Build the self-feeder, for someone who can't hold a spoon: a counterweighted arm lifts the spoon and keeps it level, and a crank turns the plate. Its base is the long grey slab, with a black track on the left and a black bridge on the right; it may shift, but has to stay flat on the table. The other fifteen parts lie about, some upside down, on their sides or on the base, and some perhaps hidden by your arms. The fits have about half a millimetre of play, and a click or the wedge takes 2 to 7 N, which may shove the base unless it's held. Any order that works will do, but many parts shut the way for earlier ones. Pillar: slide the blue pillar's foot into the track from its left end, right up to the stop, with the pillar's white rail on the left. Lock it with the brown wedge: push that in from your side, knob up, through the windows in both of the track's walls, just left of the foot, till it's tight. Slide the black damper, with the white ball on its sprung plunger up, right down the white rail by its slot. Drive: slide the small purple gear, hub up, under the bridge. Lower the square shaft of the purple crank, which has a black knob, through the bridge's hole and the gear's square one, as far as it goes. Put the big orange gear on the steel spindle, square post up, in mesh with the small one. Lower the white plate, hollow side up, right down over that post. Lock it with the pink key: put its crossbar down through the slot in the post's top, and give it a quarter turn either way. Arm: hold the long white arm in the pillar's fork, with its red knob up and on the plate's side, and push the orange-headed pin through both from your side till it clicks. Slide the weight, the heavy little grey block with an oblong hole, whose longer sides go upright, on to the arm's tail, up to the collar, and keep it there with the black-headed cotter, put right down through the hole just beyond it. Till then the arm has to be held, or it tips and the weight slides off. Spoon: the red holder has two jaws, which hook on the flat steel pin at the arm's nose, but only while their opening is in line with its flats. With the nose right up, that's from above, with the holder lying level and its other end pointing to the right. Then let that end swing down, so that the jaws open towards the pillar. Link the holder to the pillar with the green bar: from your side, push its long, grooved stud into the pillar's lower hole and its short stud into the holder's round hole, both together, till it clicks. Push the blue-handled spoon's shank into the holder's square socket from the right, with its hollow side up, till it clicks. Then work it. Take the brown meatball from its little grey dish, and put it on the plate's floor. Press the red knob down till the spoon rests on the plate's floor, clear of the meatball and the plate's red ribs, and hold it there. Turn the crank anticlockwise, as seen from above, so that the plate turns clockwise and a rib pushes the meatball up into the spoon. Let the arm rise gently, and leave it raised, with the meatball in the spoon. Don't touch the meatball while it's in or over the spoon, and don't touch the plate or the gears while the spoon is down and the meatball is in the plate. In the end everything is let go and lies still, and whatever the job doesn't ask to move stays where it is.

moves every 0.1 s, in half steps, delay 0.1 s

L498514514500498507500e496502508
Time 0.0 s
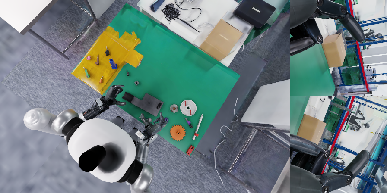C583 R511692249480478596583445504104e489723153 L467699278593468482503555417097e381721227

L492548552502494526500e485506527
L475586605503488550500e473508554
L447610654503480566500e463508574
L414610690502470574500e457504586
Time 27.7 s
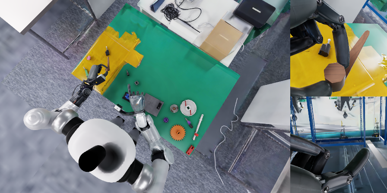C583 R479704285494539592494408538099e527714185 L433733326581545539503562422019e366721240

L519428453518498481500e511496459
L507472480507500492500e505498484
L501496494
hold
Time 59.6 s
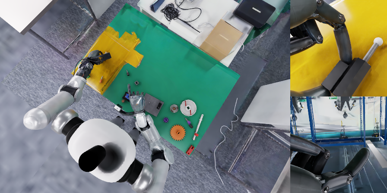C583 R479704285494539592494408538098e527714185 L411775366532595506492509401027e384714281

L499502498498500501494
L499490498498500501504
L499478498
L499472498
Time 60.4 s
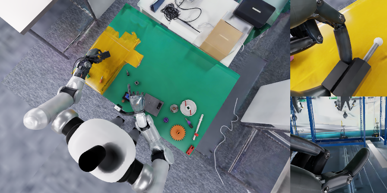C583 R479704285494539592494408538098e527714185 L411769366531595506491509401027e382715279

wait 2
L504498499e500502497
L513494497501500494500e500502497
L529488495504502489500e500504493
L544482492507504482500e500506487
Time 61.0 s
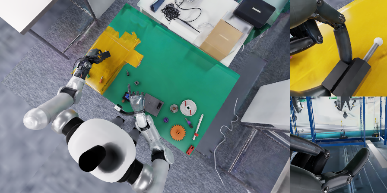C583 R479704285494539592494408538098e527714185 L413768365534594506492510401027e382715278

L557474486507506477500e501508484
L568468480506506472500e499508483
L578462473506506468500e500510480
L584456465505506464500e500510477
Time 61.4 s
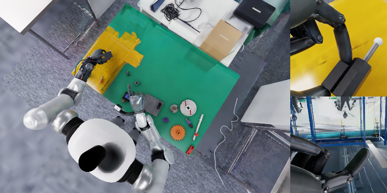C583 R479704285494539592494408538098e527714185 L425762362551585509491516402027e382717275

L588450457504508459500e499512473
L591446445500508457500e499512473
L593442437496508452500e498512468
L591440428492510450500e498512468
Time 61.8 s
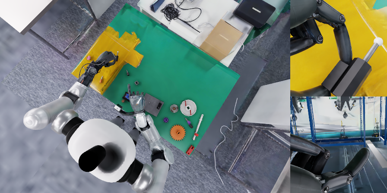C583 R479704285494539592494408538098e527714185 L444751353576565507493520402027e382719270

L586436421488510449500e498510468
L581434415484508449500e497510467
L575436410478508449500e498510464
L567438406474510449500e498508464
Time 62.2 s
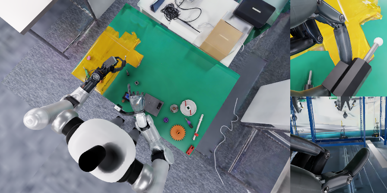C583 R479704285494539592494408538098e527714185 L461737338595532498494512401027e382721263

L557438406471510452500e498508464
L549440407467510454500e496506465
L542446410464510457500e497506467
L535452415462512461500e497504467
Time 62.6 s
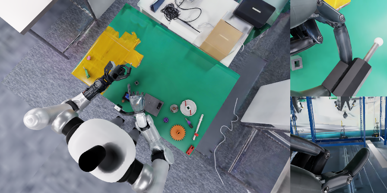C583 R479704285494539592494408538098e527714185 L472724319599496488488492401027e381723256

L529454420462512464500e497504470
L523458425463512468500e496502472
L520464431465512474500e496502475
L517470439467510477500e497502477
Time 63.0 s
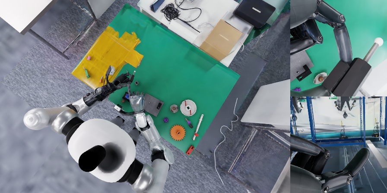C583 R479704285494539592494408538098e527714185 L478715304593467486475470408027e381723251

L513476447473510481500e498502481
L508480458477508487500e498500484
L505486471483506491500e499500488
L504492482491504495500e500500493
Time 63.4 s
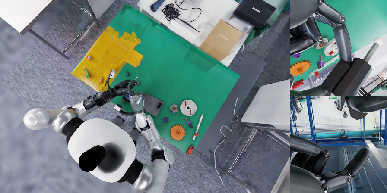C583 R479704285494539592494408538098e527714185 L480710294588454488465456417027e381723247

L502498493e500500497
hold
hold
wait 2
R502500506500500500460
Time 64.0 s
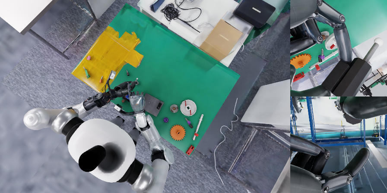C583 R479704285494539592494408538098e527714185 L480709293587452488464455418027e381724246

R504502512500500500460
R505500514500500500476
R504500512
R503498510
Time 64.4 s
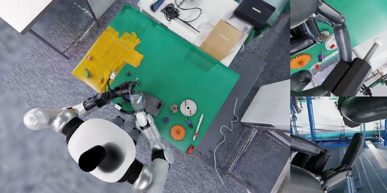C583 R480705287494539592494408539052e527713186 L480709293587452488464455418027e381724246

R503500510
R505500509
R505500509
R503498510
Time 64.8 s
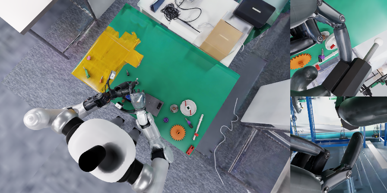C583 R481705289494539592494408539051e526713187 L480709293587452488464455418027e381724246

R503498508
R502498506500500500492e507492510
R503500508500500500492e507492510
R503502508
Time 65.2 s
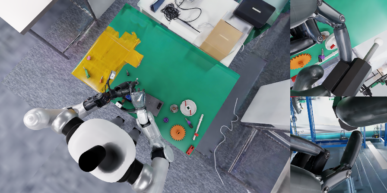C583 R481705290494539592494408539044e527712189 L480709293587452488464455418027e381724246

R503502508
R502500509
R502500509
R502500506
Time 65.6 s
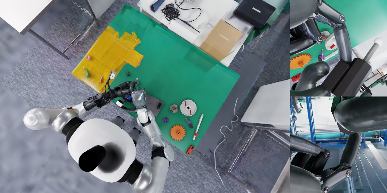C583 R482706292494539592494408539042e527711190 L480709293587452488464455418027e381724246

R501498504500500500489
R499500506500500500489
R498500504500500500484
R498498501500500500489
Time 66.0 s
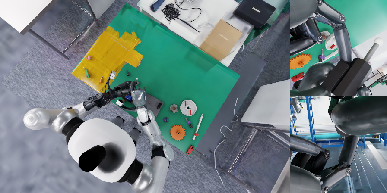C583 R482706293494539592494408539028e526711191 L480709292587452488464455418027e381724246

R500498500500500500495
R500498500501500502495
R500498500501500502495
R500498500500500500505
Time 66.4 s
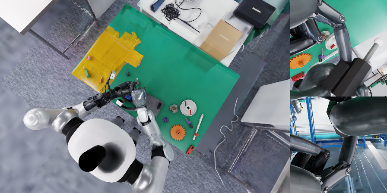C583 R482706293494539592494408539026e526711191 L480709292587452488464455419027e381724246

hold
hold
hold
hold
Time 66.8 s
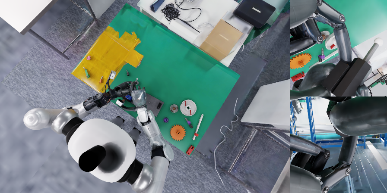C583 R482706293494539592494408539026e526711191 L480709292587452488464455419027e381724246

L500500500500500500520
L500500500500500500520
L500500500500500500512
hold
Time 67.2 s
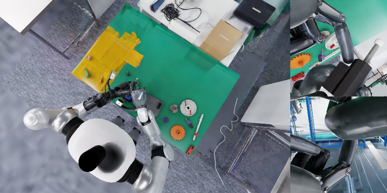C583 R481705293494539592494408539026e526711191 L480709292587452488464455419038e381724246

hold
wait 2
L488506501
L478512501
L472516504
